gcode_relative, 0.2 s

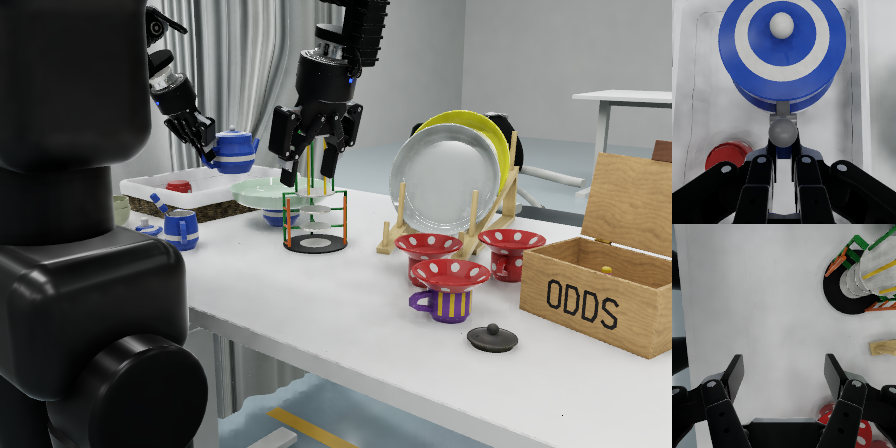R 305 -59 139, 0 26 -97, 100 0 0, 75. L 480 383 107, 50 1 -87, 0 -100 -1, 12. Camera -315 -654 304, 73 64 -26, 66 -75 0

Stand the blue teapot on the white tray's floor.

T1 G91 G1 X0.0 Y0.0 Z0.0 A0.0 B0.0 C0.0 S76.3
T2 G91 G1 X0.7 Y-0.1 Z-27.3 A0.0 B0.4 C0.4 S0.0
